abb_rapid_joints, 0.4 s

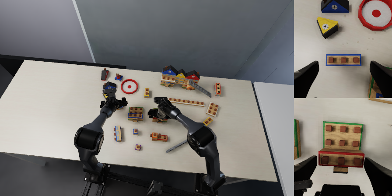R joints 47 122 -88 -6 53 39, 352 -18 62, 21 1 -98, 6 -100 0, 96. L joints -13 95 -58 16 30 -37, 392 279 91, 48 14 -87, 29 -96 1, 97. Camera -120 43 1056, 51 3 -86, 10 -99 3
T_ROB_R: MoveAbsJ [47.2,121.5,-88.3,-5.6,53.0,39.4], vmax, fine, tool0;
T_ROB_R: g_MoveTo 95.6;
T_ROB_L: MoveAbsJ [-13.3,95.0,-57.9,16.0,30.4,-37.4], vmax, fine, tool0;
T_ROB_L: g_MoveTo 97.3;

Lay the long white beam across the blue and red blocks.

T_ROB_R: MoveAbsJ [47.0,118.3,-90.1,-5.4,57.8,38.9], vmax, fine, tool0;
T_ROB_R: g_MoveTo 97.4;
T_ROB_L: g_MoveTo 97.4;
